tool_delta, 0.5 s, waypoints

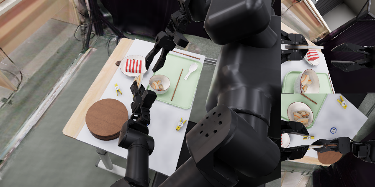R 48 699 642, -44 83 -35, -88 -47 -3, 33. L -22 772 601, -17 20 97, 88 47 6, 9. Camera 909, 0 82 58, 100 0 0

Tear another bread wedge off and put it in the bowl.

R512529550501502496501 L500500500500500500491
